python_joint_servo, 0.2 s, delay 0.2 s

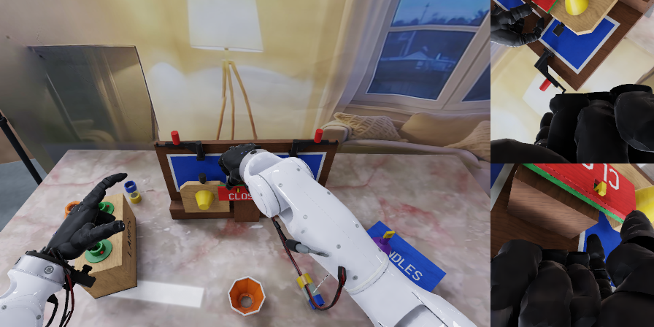R joints -54 -77 46 -90 -69 10 40, 543 49 217, -1 50 -87, -100 -6 -1, 25, tips -15 -134 178, -13 -170 182, -18 -134 104, -4 -136 98, 14 -135 95. L joints 128 -52 -103 -122 13 -9 10, 392 235 273, 35 -93 7, 94 35 -1, 94, tips -46 91 195, -37 213 188, 1 131 108, 14 131 99, 30 132 94. Camera 84 -9 723, 71 2 -70, 3 -100 0
right.servo_j([-0.943, -1.338, 0.801, -1.579, -1.199, 0.174, 0.691])
right.gripper.move(0.025)
right.move_thumb(-0.015, -0.134, 0.178)
right.move_index(-0.013, -0.170, 0.182)
right.move_middle(-0.018, -0.134, 0.104)
right.move_ring(-0.004, -0.136, 0.098)
right.move_little(0.014, -0.135, 0.095)
left.servo_j([2.231, -0.915, -1.804, -2.125, 0.223, -0.163, 0.167])
left.gripper.move(0.094)
left.move_thumb(-0.046, 0.091, 0.195)
left.move_index(-0.037, 0.213, 0.188)
left.move_middle(0.001, 0.131, 0.108)
left.move_ring(0.014, 0.131, 0.099)
left.move_little(0.030, 0.132, 0.094)

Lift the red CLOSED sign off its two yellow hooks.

right.servo_j([-0.970, -1.358, 0.779, -1.531, -1.217, 0.182, 0.637])
